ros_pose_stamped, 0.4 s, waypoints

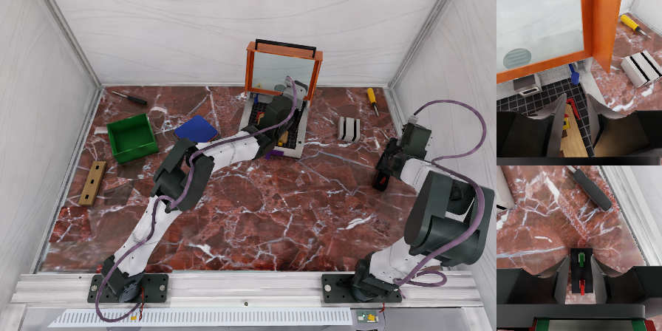R 353 -449 55, 60 -32 -73, -46 -89 1, 32. L 516 -156 120, 83 -50 -25, -52 -85 -1, 27. Camera -120 2 857, 51 -1 -86, 0 -100 1
right_pose: {position: {x: 0.3526, y: -0.4490, z: 0.0545}, orientation: {x: 0.905, y: -0.218, z: 0.354, w: 0.089}}
right_gripper: {position: 0.0316}
left_pose: {position: {x: 0.5162, y: -0.1563, z: 0.1200}, orientation: {x: 0.760, y: -0.216, z: 0.591, w: 0.164}}
left_gripper: {position: 0.0272}

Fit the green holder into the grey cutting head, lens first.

right_pose: {position: {x: 0.3586, y: -0.4528, z: 0.0517}, orientation: {x: 0.898, y: -0.217, z: 0.372, w: 0.091}}
right_gripper: {position: 0.0317}
left_pose: {position: {x: 0.5162, y: -0.1563, z: 0.1198}, orientation: {x: 0.760, y: -0.216, z: 0.591, w: 0.163}}
left_gripper: {position: 0.0275}
